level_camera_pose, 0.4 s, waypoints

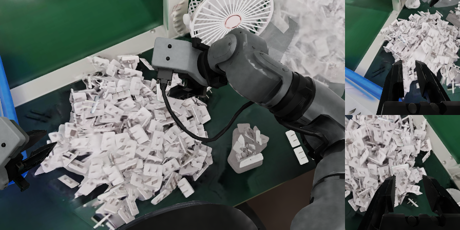R 2 639 228, -54 84 6, 12 1 99, 44. L -207 614 117, 56 62 56, 71 -1 -70, 21. Camera 737, 0 97 25, 100 0 0
R500660307446584506512501599044 L448654279556562556571499430021

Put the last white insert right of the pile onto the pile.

R520665306456585529557502582044 L448653279556561556571499430020
